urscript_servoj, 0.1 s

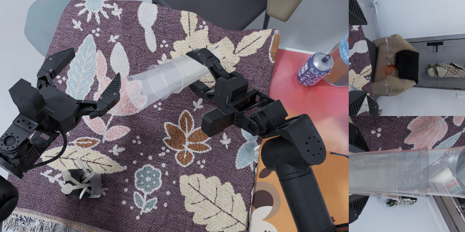R joints -21 -24 28 -92 36 -13 42, 552 28 115, 52 74 -43, 56 9 82, 72. L joints 11 26 21 -154 44 61 2, 464 211 271, 92 -30 -27, -31 -95 -1, 108. Camera 206 3 923, 24 5 -97, 19 -98 0
servoj([-0.3647, -0.4119, 0.4926, -1.6122, 0.6202, -0.2212, 0.7395]) # right
rq_move(84) # right
servoj([0.1966, 0.4564, 0.3692, -2.6801, 0.7726, 1.0694, 0.0332]) # left
rq_move(0) # left

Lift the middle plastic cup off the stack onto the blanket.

servoj([-0.2823, -0.4293, 0.4527, -1.6657, 0.4653, -0.2009, 0.7685]) # right
rq_move(93) # right
servoj([0.2174, 0.5534, 0.4359, -2.6679, 0.8201, 1.0641, -0.1299]) # left
